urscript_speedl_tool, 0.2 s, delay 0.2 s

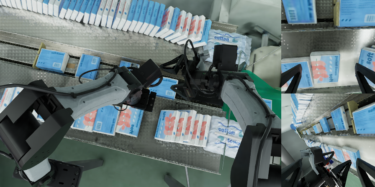R 94 682 244, -77 57 28, 42 79 -44, 97. L -22 762 184, 6 100 6, 97 -4 -25, 98. Camera 901, 0 96 27, 100 0 0

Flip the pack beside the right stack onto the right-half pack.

speedl(in_tool([0.003, -0.005, -0.007, 0.02, -0.01, 0.03]), a=5) # right
rq_move(0) # right
speedl(in_tool([0.002, 0.001, 0.002, -0.01, -0.01, 0.01]), a=5) # left
rq_move(0) # left
